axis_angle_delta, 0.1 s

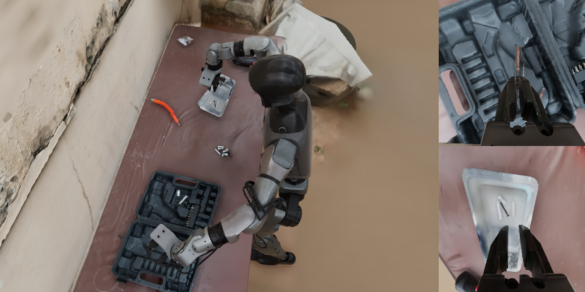R 281 -296 74, 2 17 -99, 98 -22 -1, 14. L 283 365 44, 45 -28 -85, -49 -87 3, 4. Camera 73 674 1119, 10 -55 -83, -98 -19 1

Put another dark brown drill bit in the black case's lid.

right position: 0.0 0.0 0.0; rotation: 0.04 0.35 0.93 0.1; gripper: 1.3
left position: -0.6 1.0 -1.2; rotation: 0.73 0.44 0.53 2.1; gripper: 1.7
